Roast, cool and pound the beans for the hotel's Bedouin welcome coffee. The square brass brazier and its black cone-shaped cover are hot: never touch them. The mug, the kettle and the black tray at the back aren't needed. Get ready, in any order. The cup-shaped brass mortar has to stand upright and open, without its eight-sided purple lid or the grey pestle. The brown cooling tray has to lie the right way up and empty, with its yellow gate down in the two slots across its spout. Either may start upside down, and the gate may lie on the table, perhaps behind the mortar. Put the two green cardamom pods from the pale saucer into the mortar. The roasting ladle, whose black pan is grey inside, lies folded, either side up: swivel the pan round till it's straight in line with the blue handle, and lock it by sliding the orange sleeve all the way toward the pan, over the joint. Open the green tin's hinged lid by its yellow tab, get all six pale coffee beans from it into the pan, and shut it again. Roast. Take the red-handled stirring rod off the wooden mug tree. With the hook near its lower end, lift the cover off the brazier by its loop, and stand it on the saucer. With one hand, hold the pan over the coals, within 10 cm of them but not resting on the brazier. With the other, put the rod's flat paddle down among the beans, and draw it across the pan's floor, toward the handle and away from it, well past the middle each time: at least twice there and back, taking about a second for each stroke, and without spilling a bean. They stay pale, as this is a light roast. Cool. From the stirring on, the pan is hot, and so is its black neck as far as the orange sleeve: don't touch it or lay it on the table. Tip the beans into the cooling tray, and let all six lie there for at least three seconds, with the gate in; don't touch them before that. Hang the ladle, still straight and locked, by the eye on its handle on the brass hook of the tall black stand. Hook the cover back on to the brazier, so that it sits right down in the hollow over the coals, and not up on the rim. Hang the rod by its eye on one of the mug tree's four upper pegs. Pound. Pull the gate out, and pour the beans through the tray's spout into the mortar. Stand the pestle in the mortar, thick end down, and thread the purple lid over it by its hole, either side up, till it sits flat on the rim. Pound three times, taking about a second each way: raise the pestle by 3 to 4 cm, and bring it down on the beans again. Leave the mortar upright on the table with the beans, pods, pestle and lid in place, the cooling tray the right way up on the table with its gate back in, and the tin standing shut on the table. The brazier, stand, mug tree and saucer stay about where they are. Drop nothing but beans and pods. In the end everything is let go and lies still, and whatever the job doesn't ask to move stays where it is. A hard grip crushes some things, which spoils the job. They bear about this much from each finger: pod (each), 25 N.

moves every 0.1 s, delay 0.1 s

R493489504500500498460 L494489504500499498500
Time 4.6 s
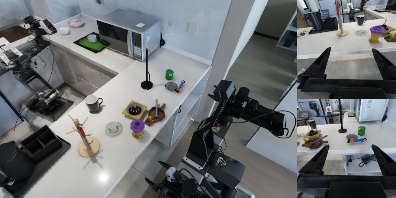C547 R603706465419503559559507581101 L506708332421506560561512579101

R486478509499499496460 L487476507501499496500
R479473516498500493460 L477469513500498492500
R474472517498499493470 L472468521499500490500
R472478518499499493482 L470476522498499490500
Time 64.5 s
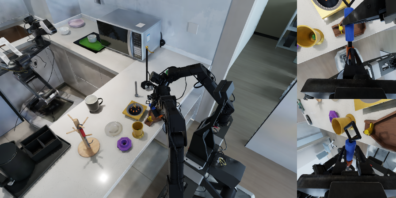C547 R505715430455571446552570550020 L517709419487587547583483553000

L507501491
L506501492
L506501492
L506501491
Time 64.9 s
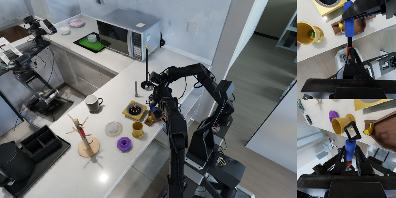C547 R505715430455571446552570550020 L519710416487587547583483553000

L505501493
L503500495
L502500497
L502500497
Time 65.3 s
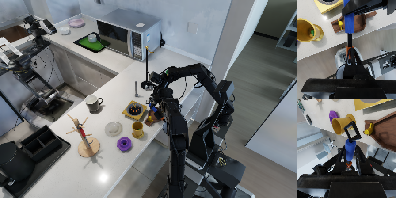C547 R505715430455571446551570550020 L520710415487587547583483553000

L502500497
L502500497
L502501498
L501501498
L501501499
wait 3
L498490500
L496479502
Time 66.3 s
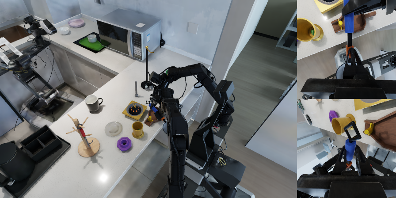C547 R505715430455571446552570550020 L520709414487588546583484554000

L485476497502498502536
L474477494506497505536
R501501498 L466484488506495507526
R501501498 L462486487507495508507
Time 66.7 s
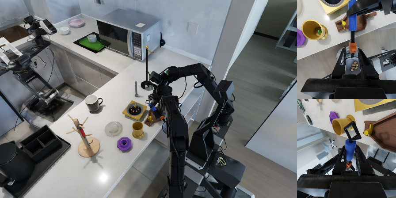C547 R505715431455571446551570549020 L514703411483587547583487554035

R501501498 L462490487507495507500
L462492486507495507500
L463492486507495508500
L463492486507495508500
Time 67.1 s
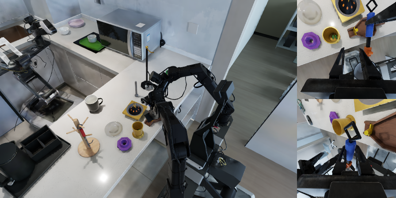C547 R505714431455571446551570550020 L502702405474582551582491557035

L463492485507495507500
L462492485507495507500
L462491485507495508500
L462492485507495508500
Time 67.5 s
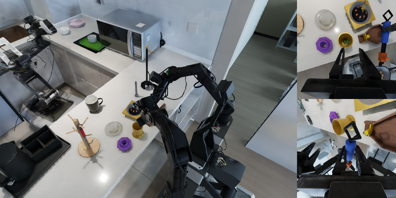C547 R505714431455571446551570549020 L489701399465576554580495560035

L462492485507495508500
L462492484506495508500
L462492484506495508500
L462492484506494508500
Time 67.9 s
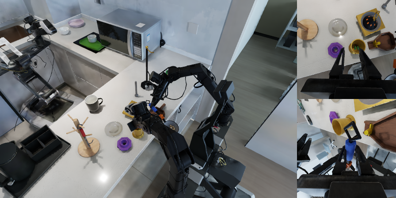C547 R505715431455571446551570549020 L477700393456570557578498563035

L462493484506494508500
L462493484506495508500
L461494483506495508500
L461495483505495508500
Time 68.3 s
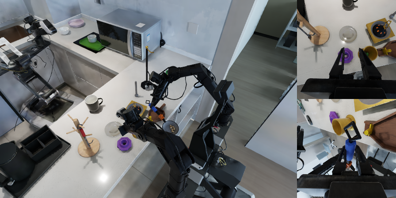C547 R505715431455571446551570549020 L464699388447562559574500567035

L461495483505495508500
L461496483505495507500
L461497482505494507500
L462497482504494508500
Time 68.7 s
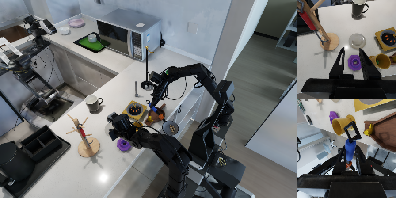C547 R505715431455571446551570549020 L451698382440553560571502570035

L462497482504495508500
L462497482504495508500
L463497482504495507500
L468498485504496506500
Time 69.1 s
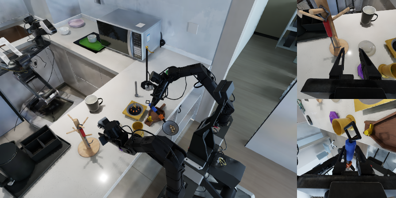C547 R505715431455571446551570549020 L439697376433544559567504574035

L473497487503496506500
L483497492501497504500
L486498493501498504500
L485496494502499504500
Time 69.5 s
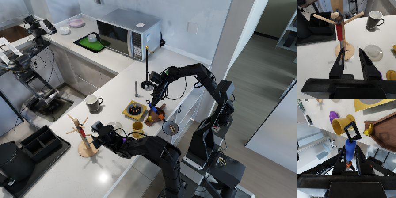C547 R505715431455571446551570549020 L433697373430541558565505575035

L484495492502498504500
L485496493501498504500
L486494494501498504500
L487494494502498504500
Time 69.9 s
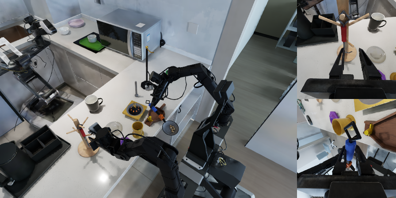C547 R505715431455571446551570549020 L429698371428539558565505576035

L487495494502498504500
L488495494501498504500
L491496496501498503500
L493496497501499503500
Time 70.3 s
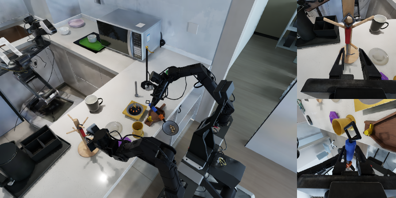C547 R505715431455571446551570549020 L427697370427537558564505577035

L495495498
L495495497
L495495497
L495495497
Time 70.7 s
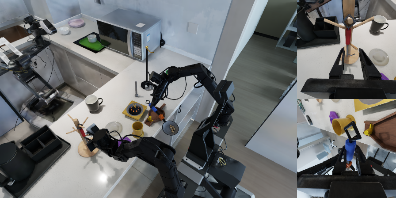C547 R505715431455571446551570549020 L427697370427536558564505577035

L496497498
L498498499
L499499499
L499499500
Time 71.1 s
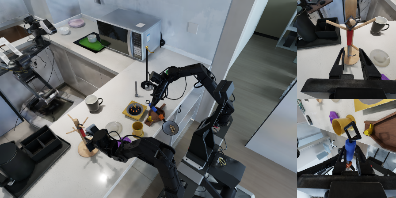C547 R505715431455571446551570549020 L426696370426535558563506577035

hold
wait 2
L493502505499499498500
L485505511498499496500
L482508514498499496500
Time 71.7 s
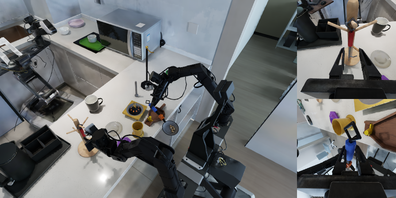C547 R505715431455571446551570549020 L423696370425536556562506578035

L484510514498500497500
L489510511
L491508509
L493507508
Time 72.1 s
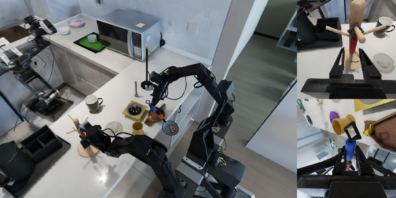C547 R505715431455571446551570549020 L417698374426538555562506578035

L494506507
L495506506
L497505505
L497505505
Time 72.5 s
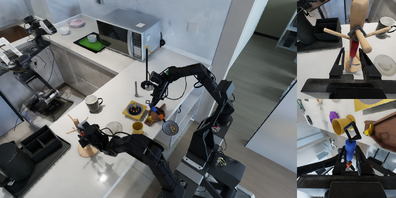C547 R505715431455571446551570549020 L415700376426538555562506578035

L496505505
L497504505
L499503504
L500502503
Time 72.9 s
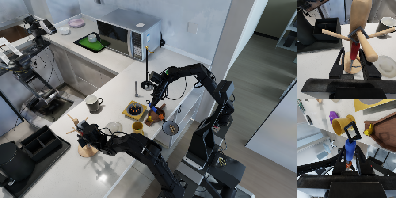C547 R505715431455571446551570549020 L414701377426538555562506578035

L501502501500500499464
L501502501500500499464
L501501501500500499478
L501501501500500499484
